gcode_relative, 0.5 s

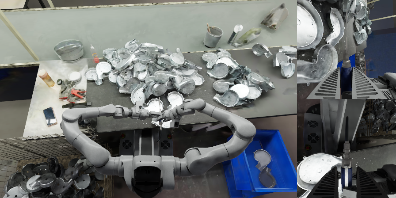R 377 -102 153, 9 43 -90, -6 90 42, 50. L 419 -93 151, 12 -90 -41, 0 -41 91, 29. Camera -107 13 1402, 47 -1 -88, 2 -100 2

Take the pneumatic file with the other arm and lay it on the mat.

T1 G91 G1 X-1.3 Y-7.7 Z18.2 A0.0 B0.0 C0.0 S56.1
T2 G91 G1 X-0.7 Y0.2 Z0.4 A0.0 B0.0 C0.0 S0.0
